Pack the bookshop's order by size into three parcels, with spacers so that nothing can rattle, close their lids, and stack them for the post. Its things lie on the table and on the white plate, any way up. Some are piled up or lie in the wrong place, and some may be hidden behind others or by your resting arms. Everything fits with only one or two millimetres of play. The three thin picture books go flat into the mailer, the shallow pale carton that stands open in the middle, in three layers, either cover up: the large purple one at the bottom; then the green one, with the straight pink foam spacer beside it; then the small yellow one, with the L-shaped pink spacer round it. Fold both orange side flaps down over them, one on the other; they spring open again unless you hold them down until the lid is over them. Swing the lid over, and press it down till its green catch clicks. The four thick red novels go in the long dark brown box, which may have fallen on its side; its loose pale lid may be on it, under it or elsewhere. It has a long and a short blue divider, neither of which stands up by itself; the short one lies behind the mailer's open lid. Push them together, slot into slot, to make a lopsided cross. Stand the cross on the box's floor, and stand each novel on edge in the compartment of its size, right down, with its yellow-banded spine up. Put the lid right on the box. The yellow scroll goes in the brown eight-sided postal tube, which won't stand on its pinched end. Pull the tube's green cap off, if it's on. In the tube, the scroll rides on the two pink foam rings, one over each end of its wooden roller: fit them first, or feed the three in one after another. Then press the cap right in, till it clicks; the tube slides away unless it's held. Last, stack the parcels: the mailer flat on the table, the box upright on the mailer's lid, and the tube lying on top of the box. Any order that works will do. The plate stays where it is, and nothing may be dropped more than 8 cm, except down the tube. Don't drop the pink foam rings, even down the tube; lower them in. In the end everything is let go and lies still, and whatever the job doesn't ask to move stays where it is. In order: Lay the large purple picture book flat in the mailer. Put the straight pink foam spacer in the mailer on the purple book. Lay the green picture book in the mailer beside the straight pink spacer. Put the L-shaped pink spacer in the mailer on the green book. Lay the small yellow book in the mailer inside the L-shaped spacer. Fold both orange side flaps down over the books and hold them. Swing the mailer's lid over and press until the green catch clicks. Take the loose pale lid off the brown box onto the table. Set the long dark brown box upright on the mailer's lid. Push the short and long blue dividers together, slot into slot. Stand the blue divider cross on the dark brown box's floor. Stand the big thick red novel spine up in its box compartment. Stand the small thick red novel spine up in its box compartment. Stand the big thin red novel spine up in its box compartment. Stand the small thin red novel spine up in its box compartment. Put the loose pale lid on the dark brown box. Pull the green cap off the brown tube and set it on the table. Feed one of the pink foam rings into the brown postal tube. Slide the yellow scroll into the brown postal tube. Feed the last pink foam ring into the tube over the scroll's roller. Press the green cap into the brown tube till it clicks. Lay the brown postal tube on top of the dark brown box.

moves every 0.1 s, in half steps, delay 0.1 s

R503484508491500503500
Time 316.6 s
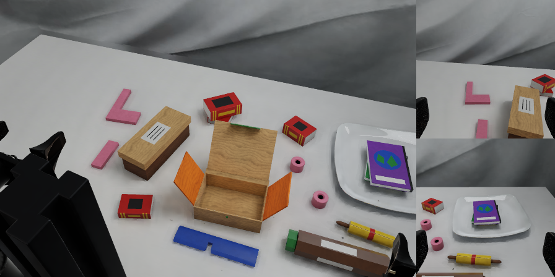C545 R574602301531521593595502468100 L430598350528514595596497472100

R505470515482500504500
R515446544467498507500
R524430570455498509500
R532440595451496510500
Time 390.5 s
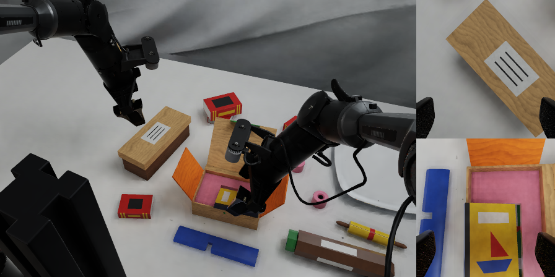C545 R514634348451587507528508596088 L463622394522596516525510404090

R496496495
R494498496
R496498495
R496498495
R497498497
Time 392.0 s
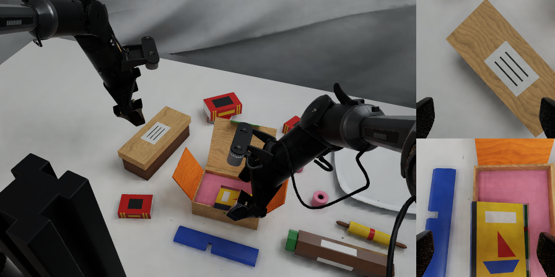C545 R514635347449586506527509596089 L463622394522596516525510404090

R501536504
R501534502
R501528502
R501522502
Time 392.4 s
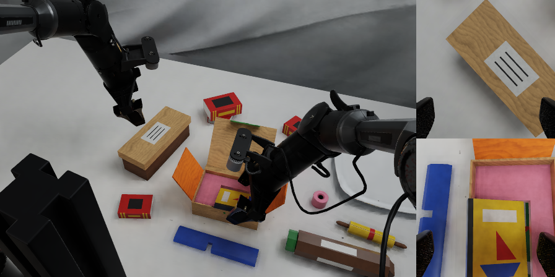C545 R514639347449586506527509596089 L463622394522596516525510404090

R501518502
R499516496
R497516491
R496512489
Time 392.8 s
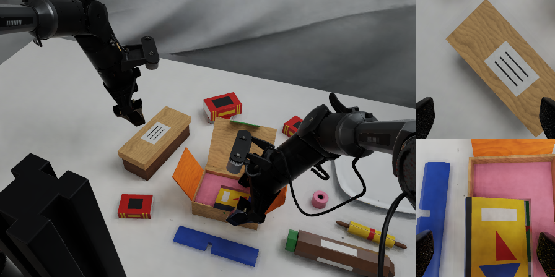C545 R514640347449586506527509596089 L463622394522596516525510404090

R496508493
R497504499
hold
hold
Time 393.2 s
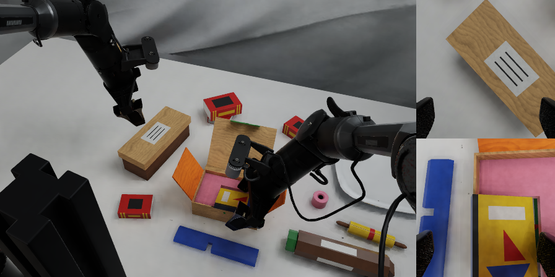C545 R513641345449586505527510596089 L463622394522596516525510404090

hold
hold
hold
hold
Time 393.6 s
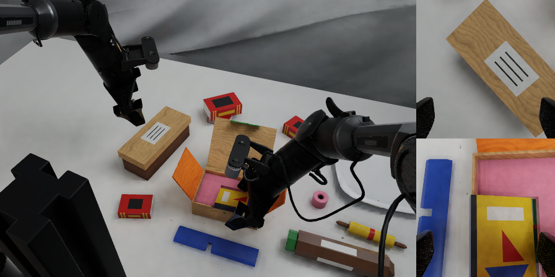C545 R513641345450586506528509596089 L463622394522596516525510404090

R503496509508498497484
R506494517515498495484
R506492517514498497491
R508490516512500498492
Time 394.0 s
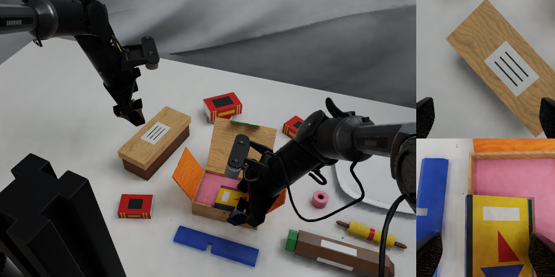C545 R514641347451586509527505596074 L463622394522596516525510404090

R507490514510500499492
R507490514509500497500
R507492514506500498500
R507496514
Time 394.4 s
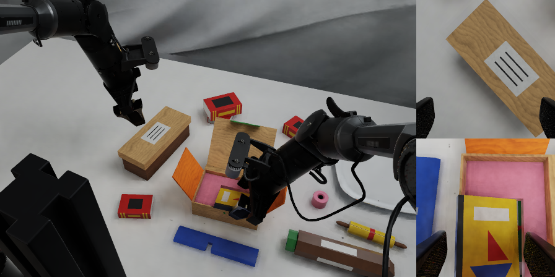C545 R514641348451586513527501596066 L463622394522596516525510404090

R508496516
R506494519
R507498514
R507502508
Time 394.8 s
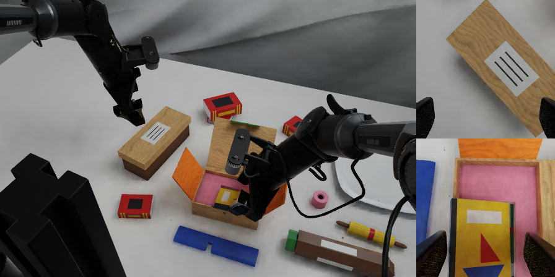C545 R514639350451586515526498596066 L463622394522596516525510404090

R508504504
R507504502
R508504504
R508504504
R505502502
hold
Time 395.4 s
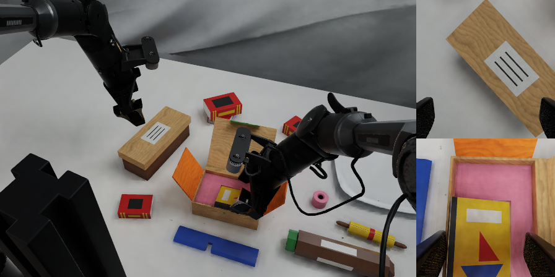C545 R515640351452586514526498597066 L463622394522596516525510404090

hold
hold
hold
R499488498 L492504503503492503493
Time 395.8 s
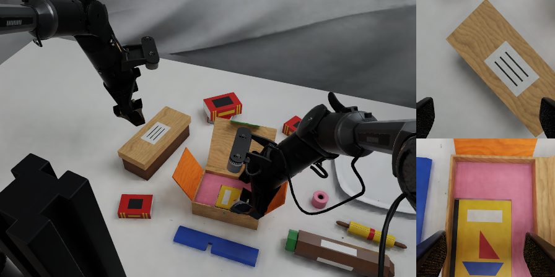C545 R515640351452586514526499597066 L463622394522596516525510404090

R499476496 L486508507506484506493
R505450484501502502491 L470516519516468509480
R514426472505504502491 L459516529525456511483
R527412449508508504478 L461510534534450505474
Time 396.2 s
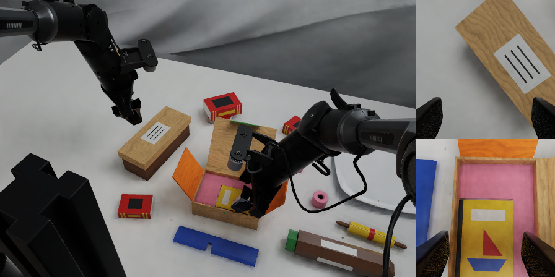C545 R515636350452586514527500596060 L459625396517596522536515408073

R537414428507512502482 L468504536540448499482
R558428421501522504473 L486496532544454487475
R573442424496530506481 L503490527545458476482
R589464444484540508476 L530486509540468461474
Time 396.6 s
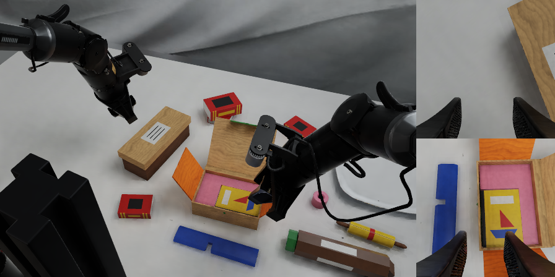C545 R523623340451585520535498594027 L453627400507590544560531426039

R595480461475546508484 L551486493536476450482
R590500486465548510486 L572490465522488440479
R585512503461546511495 L586496443509498434487
R552536535465530508500 L591502418493506437490
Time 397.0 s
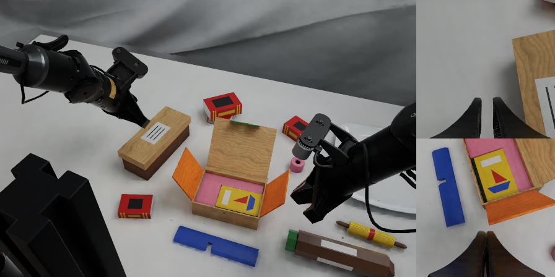C545 R538620335453586520557513581000 L460628398521578560577524441006

R525558561468514507500 L587506403483508438500
R503564564476502504500 L578510389471510445500
R491560554482498504500 L571512379462514452500
R488542534488496502500 L558514372459516459500
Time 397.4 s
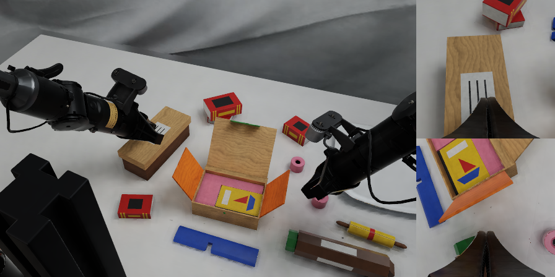C545 R544629345451587510565528571000 L472630383546572552579493439000

R486528520492496503500 L549516371454514465500
R488512508 L535512387459512474500
R491504503 L525510401463510479500
R491500499 L518504428474508486500
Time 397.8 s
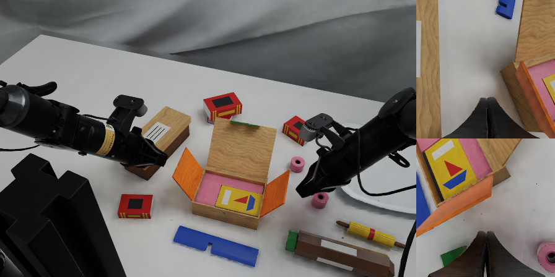C545 R543633348450587506564532570000 L478633364562572532572465440000

R491500499 L512502447482508491500
R491500499 L509498470492506494500
R491500499 L506498481497504497500
R493500498 L504498488
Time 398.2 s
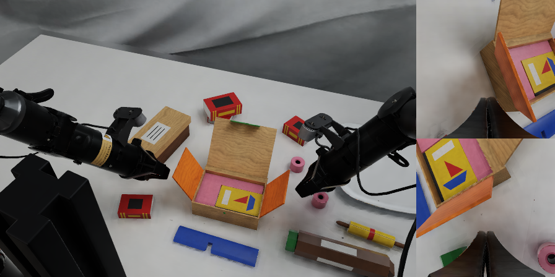C545 R543633348450587506563532570000 L480634358566571523569455442000

R496500499 L503496490
L503496490
L503496490
L504498492
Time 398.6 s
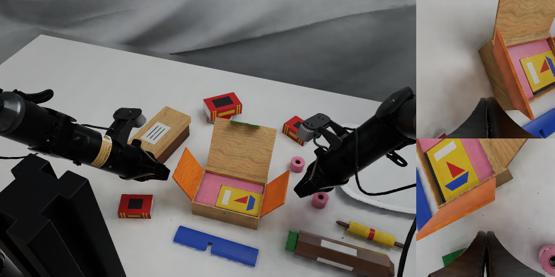C545 R542633348450587505563532571000 L480634357566571523568455442000

L502498495
hold
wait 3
R471496508
R444494517
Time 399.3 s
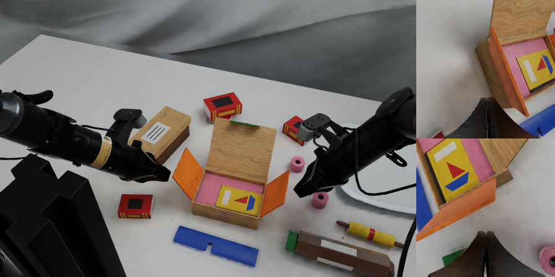C545 R542633348450586505563532571000 L480634356567571523568455442000

R422488525
R417482530
R443484526504504499500
R446504527506504500500 L528498495
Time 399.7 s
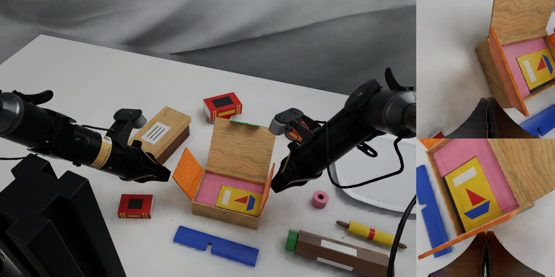C545 R530632350450586503562534571000 L480634356567571523568455442000

R442524528506504500500 L555494488501502502500
R457524527506504498500 L551494493
R472542522506502498500 L554494496
R487560519 L563494493499494503500
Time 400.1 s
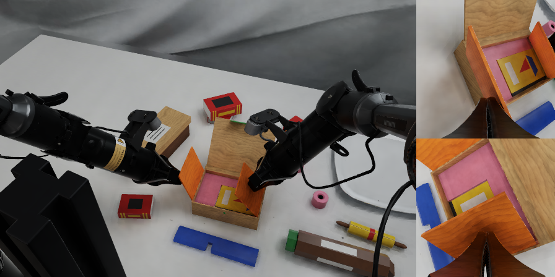C545 R521635352450586503562533571000 L488632353568570521565455439000

R497552516 L551496495499494503500
R501534510 L547512497501494502500
R504512507 L544528498501494502500
R503504503 L544534498
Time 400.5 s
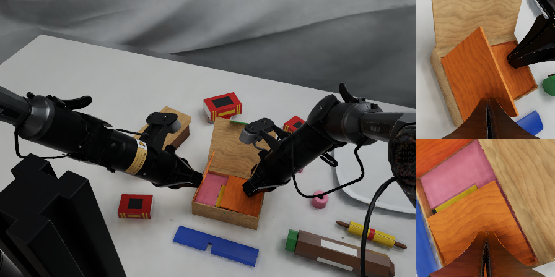C545 R520642354449586505563533570000 L497632351568570521566454440000

R503504503 L528524503
R503504503 L520524504
R503504503 L518526504
R503502501 L518528502
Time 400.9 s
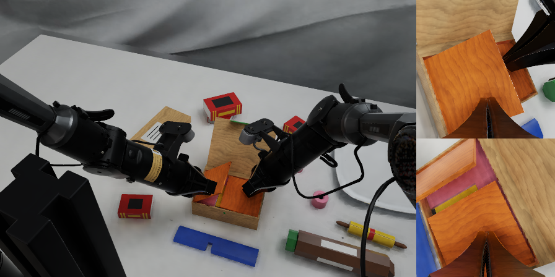C545 R520642354450586505563532571000 L501636350568570522567454441000

L516524503
L516518503
L515516501
L517516501
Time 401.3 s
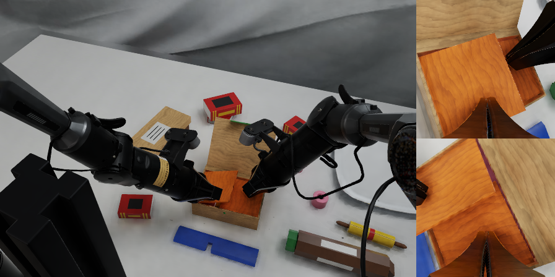C545 R520642354450586505563532571000 L503640349566571523568455442000

L517516501
L515512501
L511508502
L508504504
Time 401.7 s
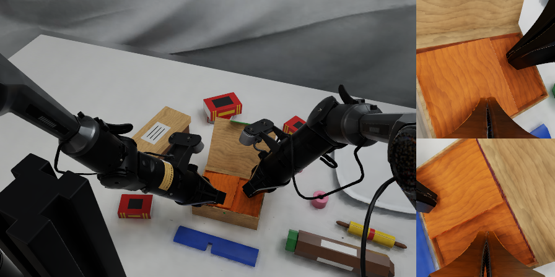C545 R520642354450586505563532571000 L505642349566571523568455442000

L508502504
L508502504
L505502502
L503504501
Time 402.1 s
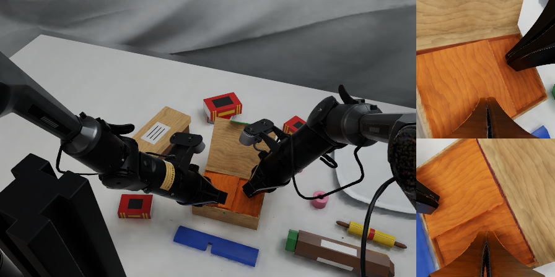C545 R520642354450586505563532571000 L505642349567571523568455442000

L503502501
hold
hold
hold
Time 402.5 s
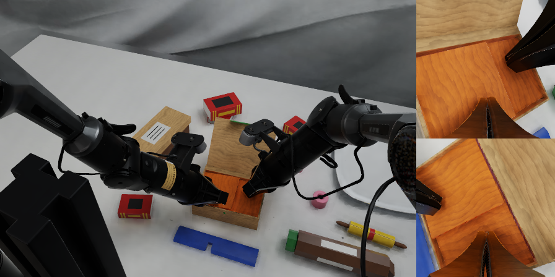C545 R520642354450586505563532571000 L506642349567571523567456441000

hold
R510492499
R520484495
R537468490
R554454484
R556448508508500497500
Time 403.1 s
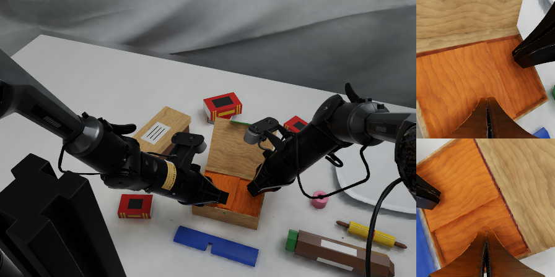C545 R523640354450587507563531571000 L506642350567571523567455441000

R550450536516498497500
R545452557521498495500
R544446567525498494500
R546444567527498493500
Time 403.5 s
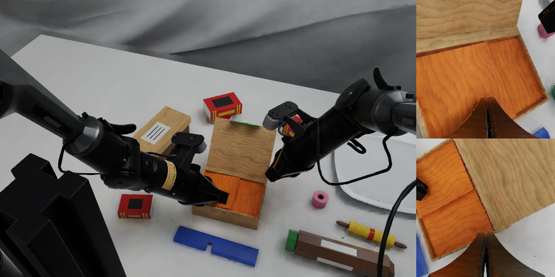C545 R531633359453587514564523573000 L506642350567571523567455441000

R547446562525498492500
R548448562525498492500
R551448563526496489500
R551450563524496490500
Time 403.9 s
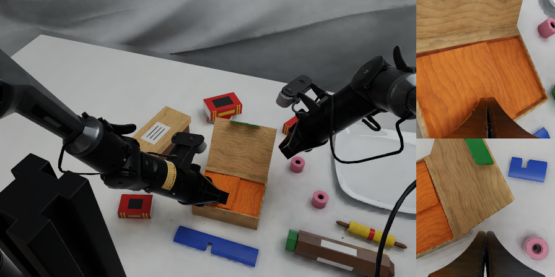C545 R538625370457586527564509576000 L506642350567571523567455441000

R533484567518494490500
R516518571510492492500
R504534556504492494500
R484548539497492497500
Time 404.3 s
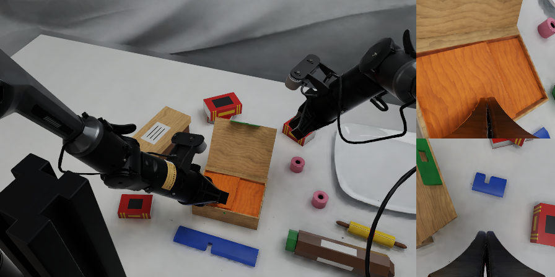C545 R543623381460585535562497578000 L506642350567571523567455441000

R465556529493492498500
R457556523492492501500
R442530503494494502500
R432502487
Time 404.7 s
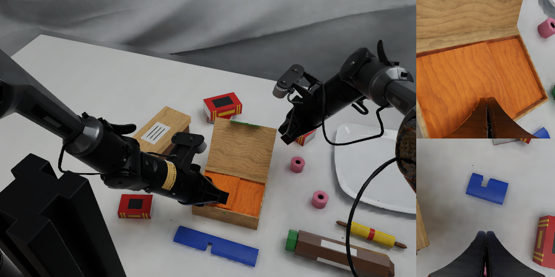C545 R539632385460586530558499581000 L506642350567571523567456441000

R442468467
R457448449
R476448453
R479456444
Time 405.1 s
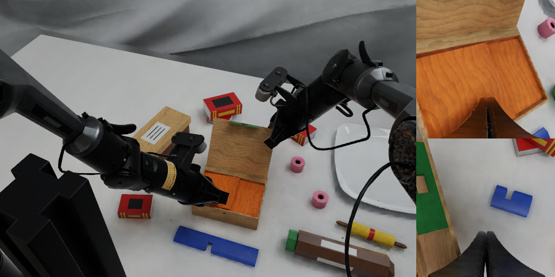C545 R531628380459586529558500582000 L506642349567571523567455441000

R478460436
R480466441
R476474436
R474482431
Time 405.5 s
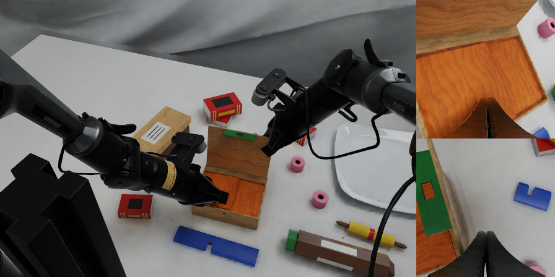C545 R528623370459587529557500582000 L506642349567571523567455441000

R477488440
R477494446
R479500450
R483502462 L482488479
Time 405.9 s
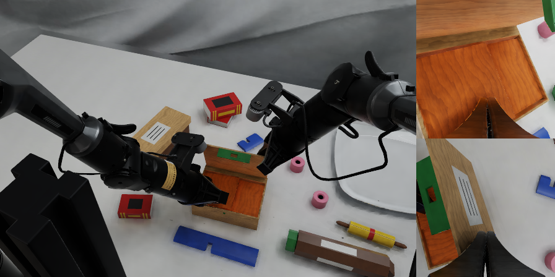C545 R525623359460587529557499582000 L506642349567571523567455441000

R485500474 L466474457
R489496487 L464474455
R486498490 L455480450
R481502487 L450484445
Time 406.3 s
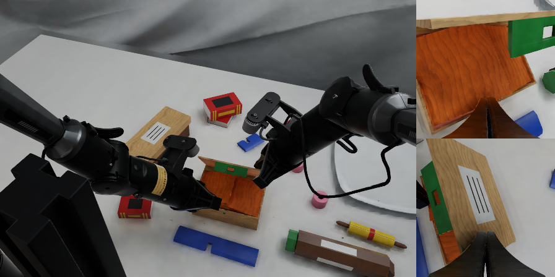C545 R524624355460587529558499582000 L502639344567571522567455441000

R480504486 L454486452
R466518474 L472490474
R454530465 L486494490
R447544463 L495494498
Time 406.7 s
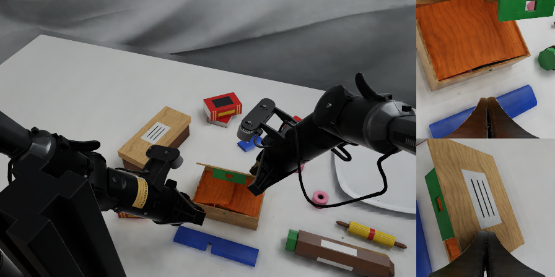C545 R521626352460587530558498582000 L496637337566572522568456441000

R448552465497502503500 L496494499
R456550477 L497494499
R465552484 L498496501
R478546491 L498498501
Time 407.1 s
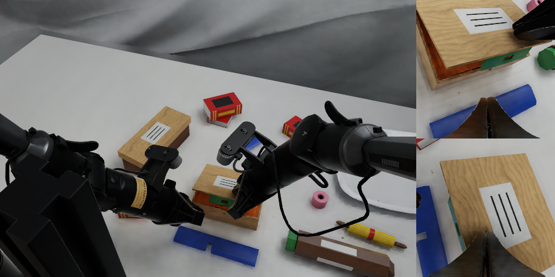C545 R513633346459587529558499582000 L496637337566571523568456441000

R485540494
R490530497
R491526499
R493520498
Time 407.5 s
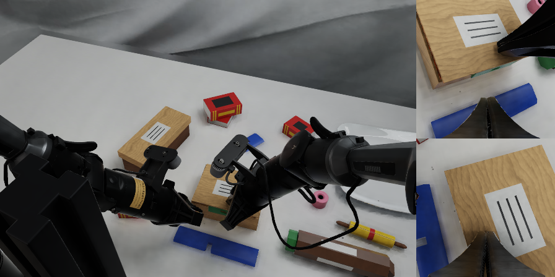C545 R511639346459586530558499581000 L495637337566571523568456441000

R495516498
R497514497
R497512497
R497504497
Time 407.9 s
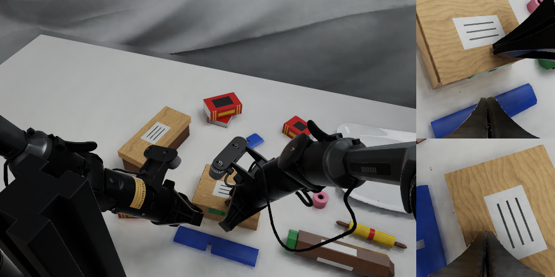C545 R511640346459586530558499581000 L496637337566571523568456441000

R497494497
R497480497
R497474497
R496468501
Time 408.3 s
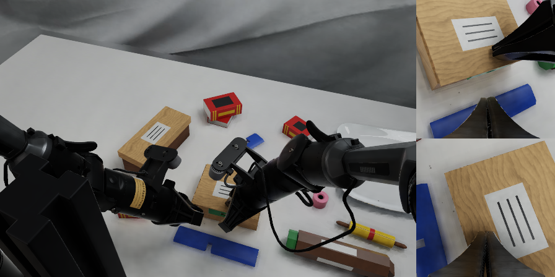C545 R511640345460587530559499581000 L496637337567571523567456441000

R495468504
R495468504
R494468502
R495466504
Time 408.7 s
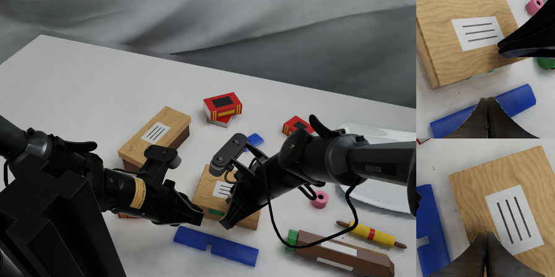C545 R511637345460587529558499581000 L496637337567571523567456441000

R495472504
R495476504
R497478503
R495480504
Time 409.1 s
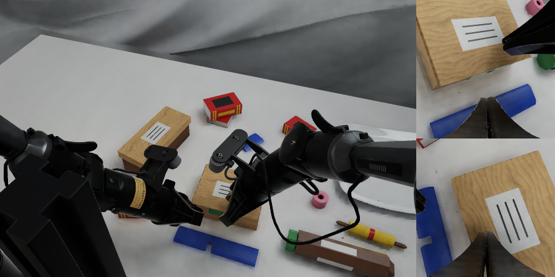C545 R511635345460587529558499581000 L496637337567571523567456441000

R495480504
R495482504
R497484503
R495484504
